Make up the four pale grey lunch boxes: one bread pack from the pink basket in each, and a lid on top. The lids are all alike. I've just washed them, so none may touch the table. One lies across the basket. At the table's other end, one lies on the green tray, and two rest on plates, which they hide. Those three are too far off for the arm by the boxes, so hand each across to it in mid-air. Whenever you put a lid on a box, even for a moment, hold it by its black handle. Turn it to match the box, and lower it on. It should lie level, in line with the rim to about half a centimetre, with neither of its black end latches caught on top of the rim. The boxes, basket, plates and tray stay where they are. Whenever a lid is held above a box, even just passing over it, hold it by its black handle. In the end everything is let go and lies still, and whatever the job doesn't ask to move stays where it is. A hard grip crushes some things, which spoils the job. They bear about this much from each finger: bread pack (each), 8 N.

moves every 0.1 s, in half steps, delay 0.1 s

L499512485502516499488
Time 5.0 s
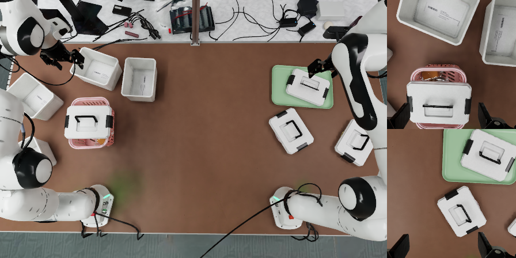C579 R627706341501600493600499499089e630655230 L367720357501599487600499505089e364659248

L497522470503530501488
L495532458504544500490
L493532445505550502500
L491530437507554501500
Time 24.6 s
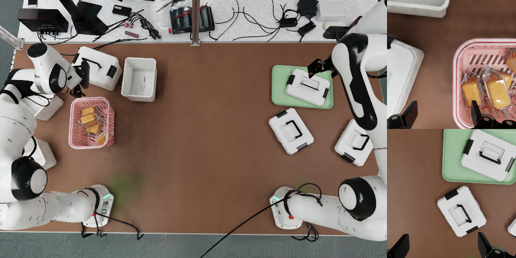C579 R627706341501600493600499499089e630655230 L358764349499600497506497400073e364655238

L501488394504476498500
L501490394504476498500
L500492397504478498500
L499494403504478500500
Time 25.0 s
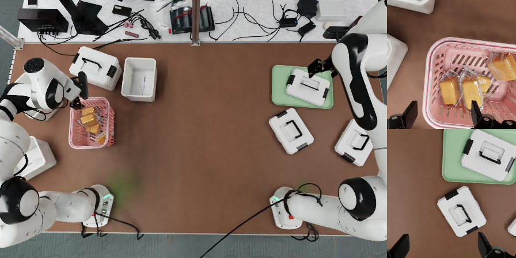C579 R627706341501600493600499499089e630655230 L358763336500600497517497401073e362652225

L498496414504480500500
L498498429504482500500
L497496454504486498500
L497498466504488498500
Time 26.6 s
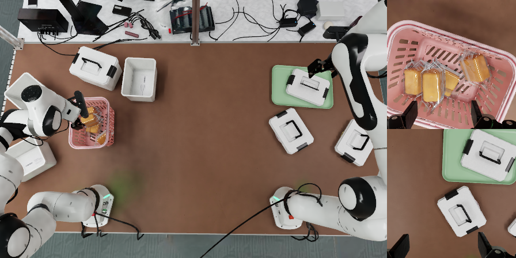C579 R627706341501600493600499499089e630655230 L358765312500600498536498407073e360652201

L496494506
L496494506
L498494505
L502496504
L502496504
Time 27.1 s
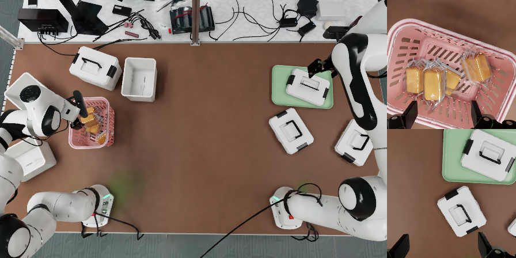C579 R627706341501600493600499499089e630655230 L358764312500600499537499407073e360652201

L504498503
L504498503
L504500503
hold
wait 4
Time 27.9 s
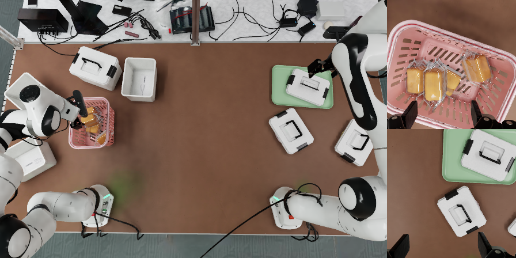C579 R627706341501600493600499499089e630655230 L358764313500600500537499407073e360652201

hold
L493520508
L486540516495500498500
L480560523492500497500
L474572529492502497500
L471578532491504495500
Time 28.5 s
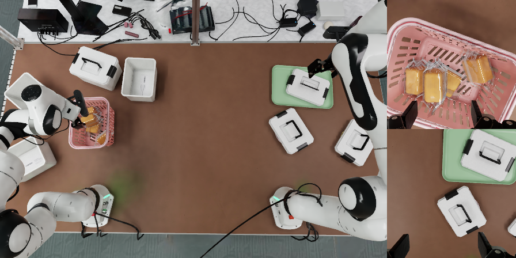C579 R627706341501600493600499499089e630655230 L357768314501600498538498408073e361651205

L470578535491504495500
L469576533489504496500
L471576532489504496500
L476576528492504497500
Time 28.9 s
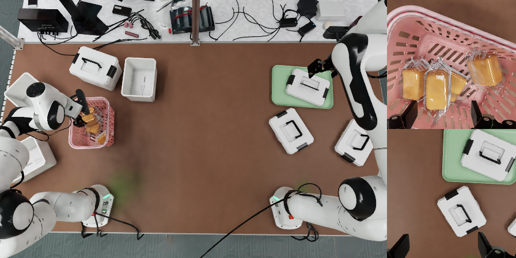C579 R627706341501600493600499499089e630655230 L354779317503600494539493408073e361651217

L481572521495506498500
L485564514497506499500
L488554508
L489544505
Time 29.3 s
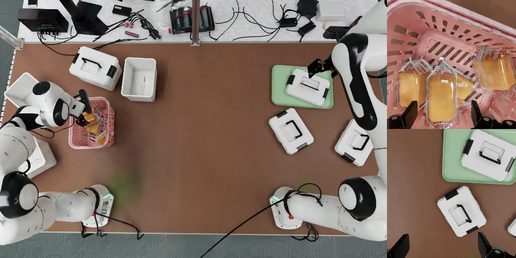C579 R627706341501600493600499499089e630655230 L353788319503600491539490408073e361652227

L490536503
L492530502
L491526500
L493524499
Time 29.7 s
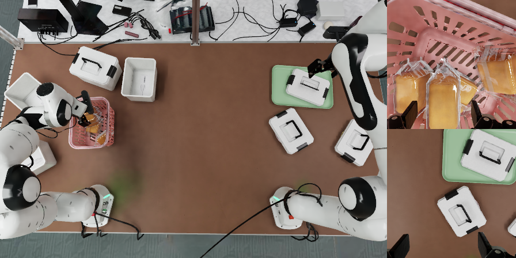C579 R627706341501600493600499499089e630655230 L352793320503599490538490408073e362653232

L492524497
L494524496
L494520496
L493514495
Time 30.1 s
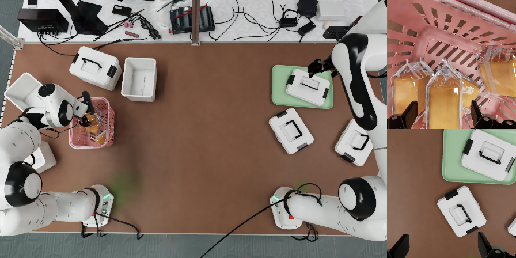C579 R627706341501600493600499499089e630655230 L352796320503599490538490408073e362654234

L493510495
L494506496
L494506496
L494506496
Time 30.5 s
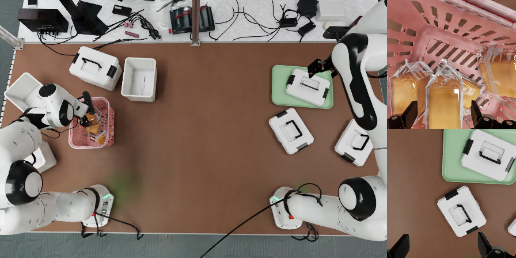C579 R627706341501600493600499499089e630655230 L352797320503599490538490408073e362654235

L495506494
L497504495
L500502496
hold
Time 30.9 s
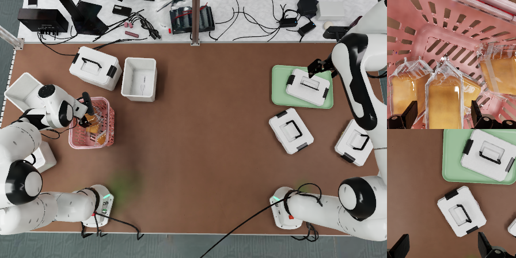C579 R627706341501600493600499499089e630655230 L351797320503599490537490408073e362654235

hold
hold
hold
hold
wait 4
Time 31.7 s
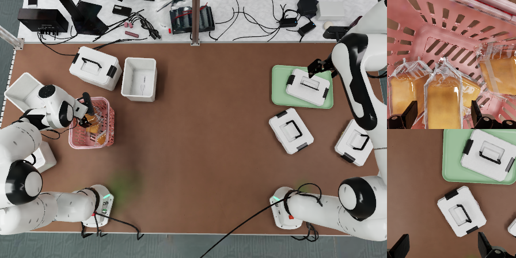C579 R627706341501600493600499499089e630655230 L351798319503599490536490407073e362654235

L500498500500498500466
L500498500500498500466
L500498500500500500469
L500498500500500500479
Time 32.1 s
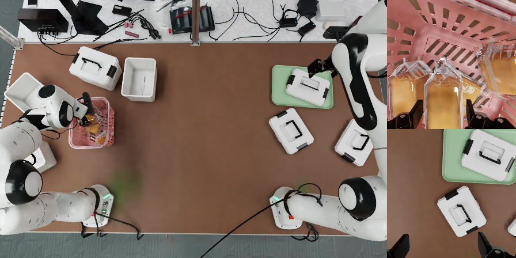C579 R627706341501600493600499499089e630655230 L351798319504599491536490407056e362654235

L500498500500500500488
hold
hold
hold
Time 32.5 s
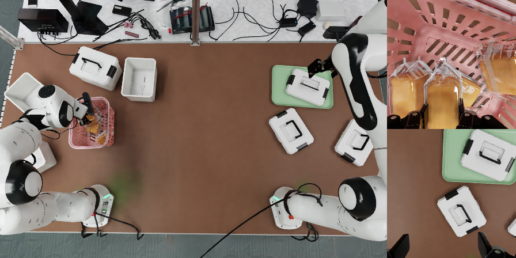C579 R627706341501600493600499499089e630655230 L351798320504599491536490407039e362654235

L500486500
L499472503
L499450503
L497432504
L496416504
L493408504
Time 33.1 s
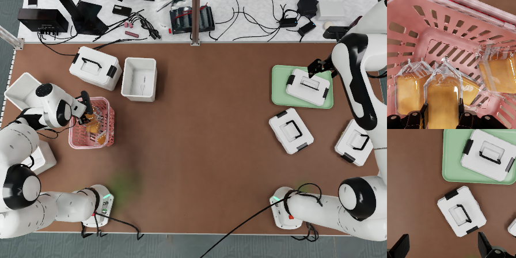C579 R627706341501600493600499499089e630655230 L352792320505600492536490407039e361653231

L490406503
L487408502
L486410503496498506500
L484412504496498506500
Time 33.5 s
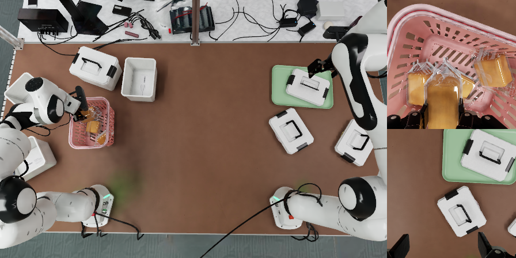C579 R627706341501600493600499499089e630655230 L352779322506599492536490407039e361652224

L482412504496498506500
L482412504496498506500
L481436503496498506500
L482460500496498506500
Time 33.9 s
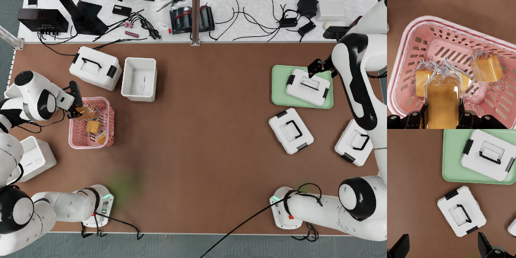C579 R627706341501600493600499499089e630655230 L352767323507599492535491407039e360651218

L481482498495498507500
L483494497495498507500
L483498497495498507500
L482498500495498507500
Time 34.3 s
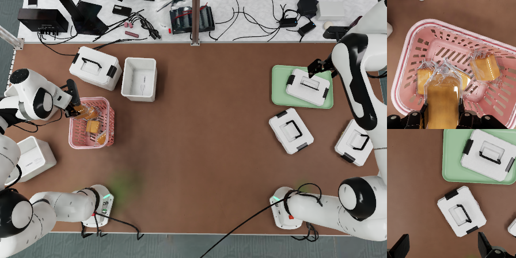C579 R627706341501600493600499499089e630655230 L352764322507599493535491407039e360651216

L485496501496498506500
L488498504498498505500
L493500504
L497504504
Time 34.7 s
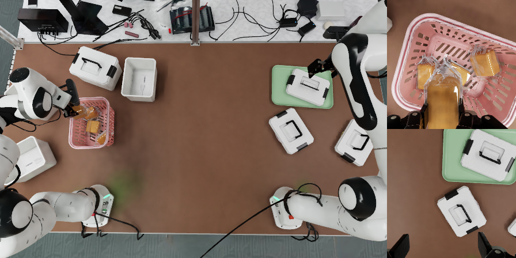C579 R627706341501600493600499499089e630655230 L350763322504600491536490407039e360651216

L499504503
L501504502
hold
hold
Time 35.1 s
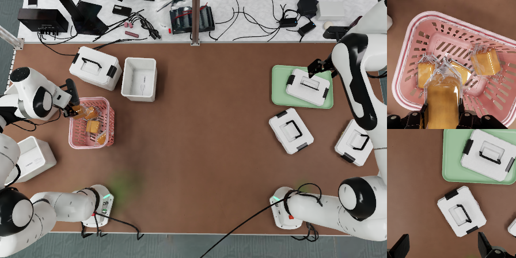C579 R627706341501600493600499499089e630655230 L350764322503600491537490407039e360651217

hold
hold
hold
L479488493
L458476487500498500500
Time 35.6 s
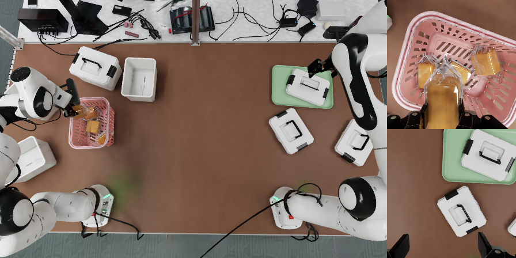C579 R627706341501600493600499499089e630655230 L350764322503600491537490407039e360651217

L434468479502496499500
L421462472
L414466467504498498500
L414470462
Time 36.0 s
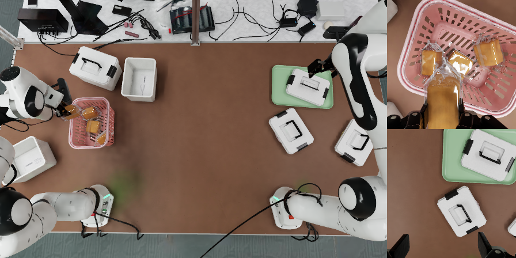C579 R627706341501600493600499499089e630655230 L340761321502600491541491409039e360651216

L416478461504502498500
L418486460504502498500
L419492458504502498500
L421496454505502497500
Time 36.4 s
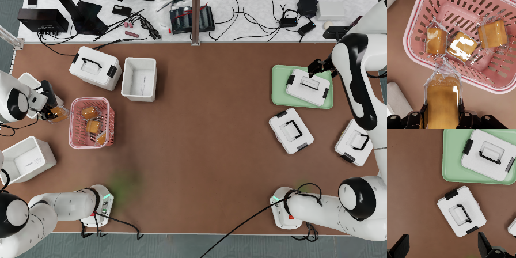C579 R627706341501600493600499499089e630655230 L326758317502600492544492410039e358651213

L424498451
L426498450505502497500
L429500446505502497500
L431500442506502499500
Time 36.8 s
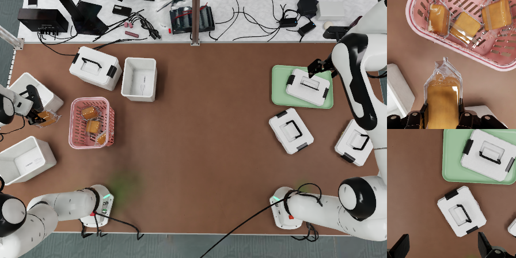C579 R627706341501600493600499499089e630655230 L312757311502600492546492412039e357651211

L434502439508502498500
L438502437508504498500
L439502436508504498500
L442504437508504498500
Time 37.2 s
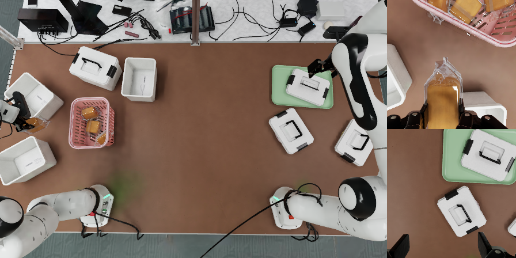C579 R627706341501600493600499499089e630655230 L300757303501600492549493413039e356651208

L446504435511502499500
L447504433511502499500
L450504431511504499500
L454504429511504499500
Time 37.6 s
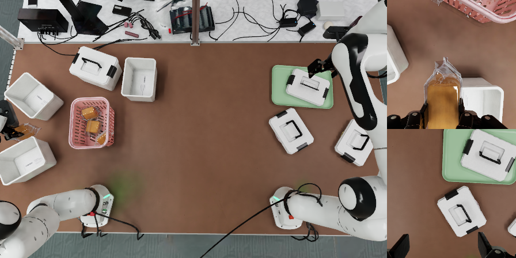C579 R627706341501600493600499499089e630655230 L289757293501600493551493414039e356652204

L456506428511504499500
L457506427511504499500
L461508426511504499500
L464510427511504499500
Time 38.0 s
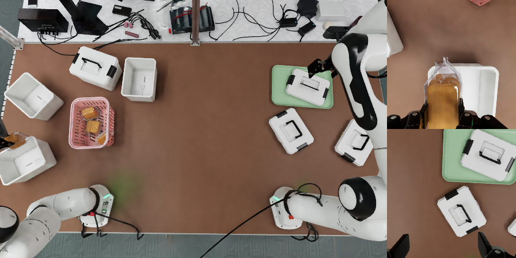C579 R627706341501600493600499499089e630655230 L280757282501600494553495415039e356652200

L481510452509506500500
L485512456509506500500
L486516462509506500500
L486518462509506500500
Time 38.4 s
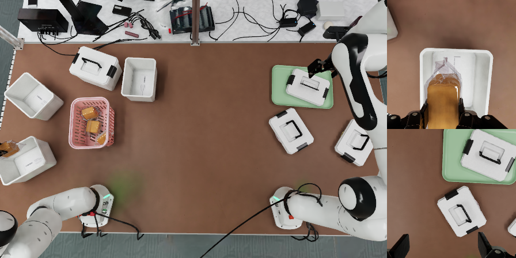C579 R627706341501600493600499499089e630655230 L274757273501600495555495416039e357653196

L491516473509506500500
L495516476509508500500
L497514481509508500500
L498514483509508500500
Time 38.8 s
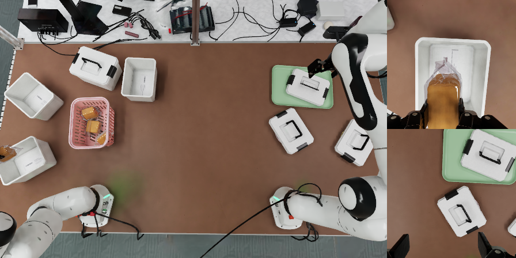C579 R627706341501600493600499499089e630655230 L270758268501600495556496417039e357653195

L499514485509508500500
L500514487509508500500
L502514486509508500500
L503514487509506500500
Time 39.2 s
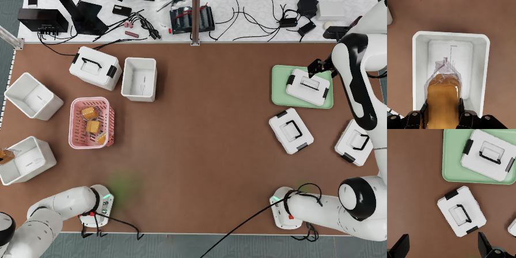C579 R627706341501600493600499499089e630655230 L268759265501600496556496417039e357653195

L503514487509506500500
L505512493509508500500
L508510498509508500500
L510510502509508500500
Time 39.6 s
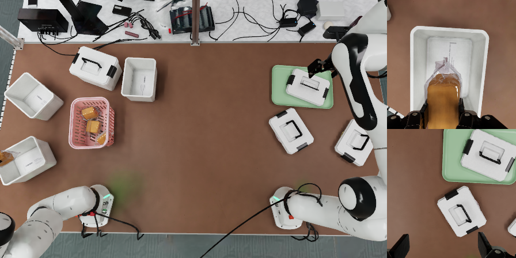C579 R627706341501600493600499499089e630655230 L267759262501600496557496418039e357653194

L513508503509508500500
L513510503509508500500
L513508503507508501500
L513508503506508499500
L511504504504506500500
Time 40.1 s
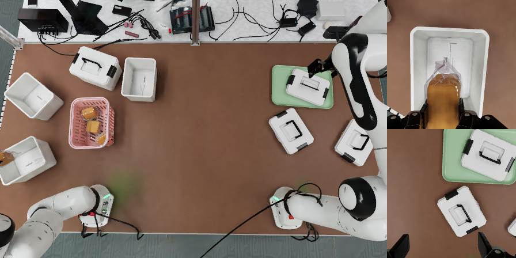C579 R627706341501600493600499499089e630655230 L267760262500600497555498417039e357653194

L506502504
L503500505
L500500504
L498500505
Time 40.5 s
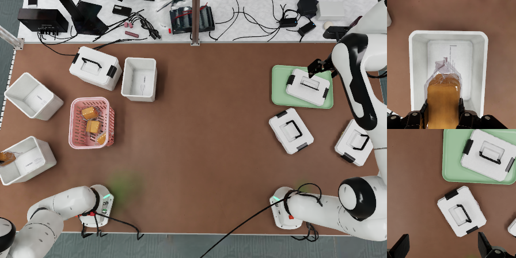C579 R627706341501600493600499499089e630655230 L268761262500600500553500415039e358654191

hold
hold
L496500500
L495500498
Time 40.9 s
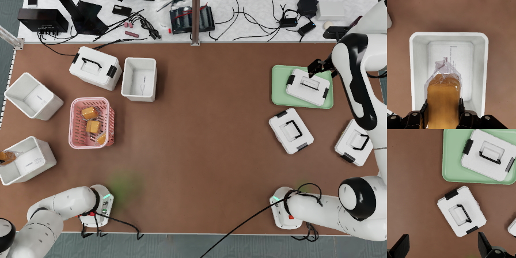C579 R627706341501600493600499499089e630655230 L269761263500600500553500415039e358654191

L495500498
L496500500
L496498500
L496498500
L496500500
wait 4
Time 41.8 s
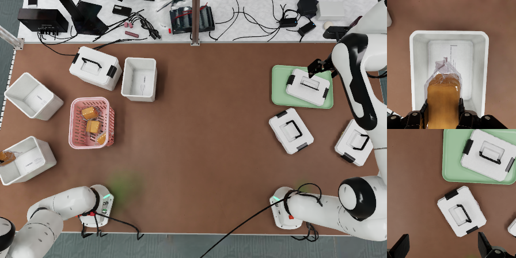C579 R627706341501600493600499499089e630655230 L268761263500600500553500415039e358654192

hold
hold
L499524498502502499500
L495550498502504499500
L495578498
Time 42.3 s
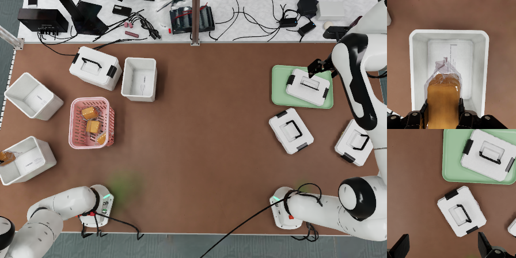C579 R627706341501600493600499499089e630655230 L267762263500600499553499415039e357653193

L496600497
L502610499
L504610500
L507608501
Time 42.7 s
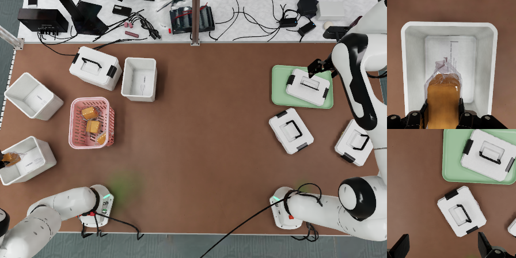C579 R627706341501600493600499499089e630655230 L266774262499600499553499415039e353653199

L507608501
L505608502
L504602498
L503580496
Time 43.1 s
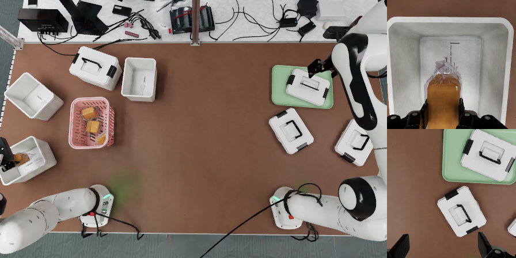C579 R627706341501600493600499499089e630655230 L267789263500600500553500415039e349652210

L501568493
L499558494
L501554493
L503544492
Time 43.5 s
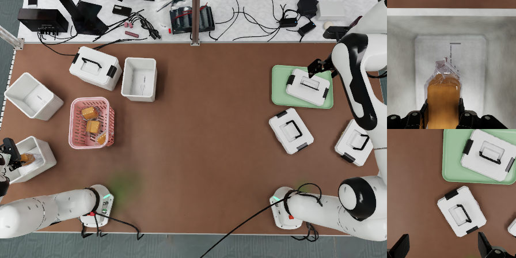C579 R627706341501600493600499499089e630655230 L266798263500600499552499415039e346654223

L503540492
L504534496
L504530496
L504528496
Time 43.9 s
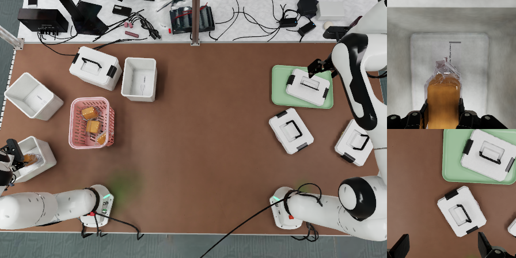C579 R627706341501600493600499499089e630655230 L266803263500600499552499415039e344655230

L504528494
L501528493
L500522491
L499516489
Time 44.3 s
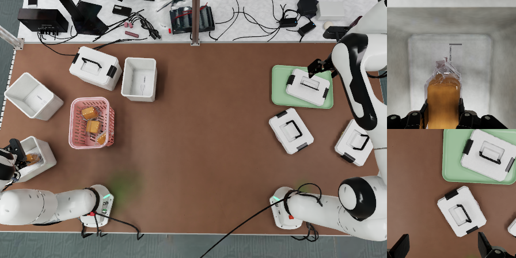C579 R627706341501600493600499499089e630655230 L267806264500600499552499415039e344656234

L497510490
L497506490
L498504492
L500502496
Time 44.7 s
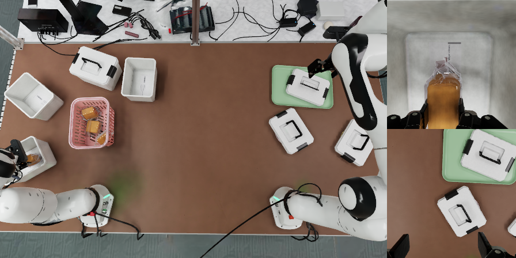C579 R627706341501600493600499499089e630655230 L267808263500600499552499414039e343657236

hold
L504500500
L504500500
L504500500
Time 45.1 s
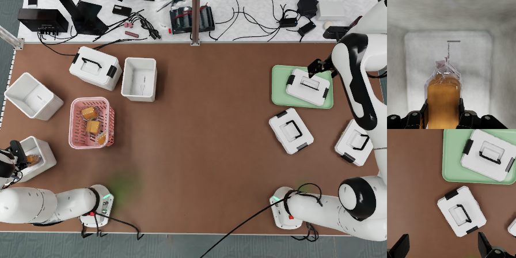C579 R627706341501600493600499499089e630655230 L266808262500600500551500414039e343657235

L504500500
L504500500
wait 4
L501498502500500500519
L501498502500500500519
L501472502500500500516
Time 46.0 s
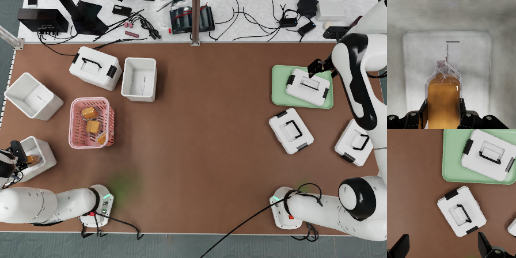C579 R627706341501600493600499499089e630655230 L267808262500600500551500414047e343657235

L501446502500500500507
L503420501
L510402502
L518396505504496496500
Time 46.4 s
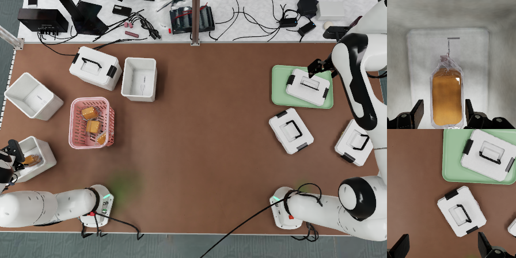C579 R627706341501600493600499499089e630655230 L265802262498600498550499413059e345655229

L522394509504496496500
L537408522503502496500
L549422531499508498500
L560440540497510499500
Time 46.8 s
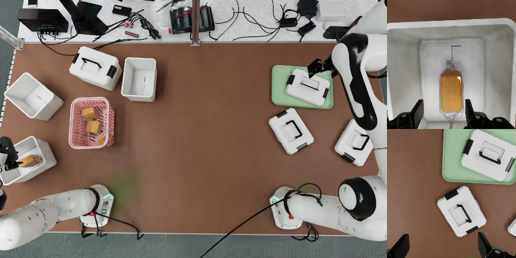C579 R627706341501600493600499499089e630655230 L268789266499600501548501412059e348652211

L569454544496512500500
L572468542494512501500
L572476542494512501500
L572482542494512501500
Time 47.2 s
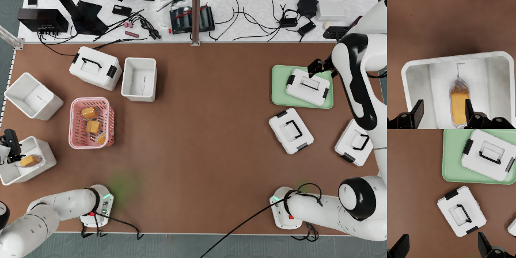C579 R627706341501600493600499499089e630655230 L278782275499600502541502409059e352652203

L573486544494512501500
L573486544494510501500
L573488544492510502500
L574488541493510504500
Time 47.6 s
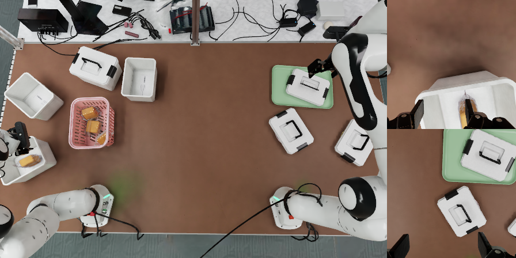C579 R627706341501600493600499499089e630655230 L288780284498600502533502406059e353652201

L574488541493512504500
L575488539493512504500
L577488538493512504500
L576488536493512504500
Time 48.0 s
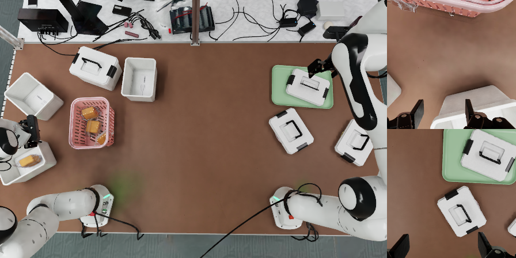C579 R627706341501600493600499499089e630655230 L300778293497600501525502403059e354652201

L578488535493512504500
L579488532495512503500
L580488532494512501500
L583488528494512501500
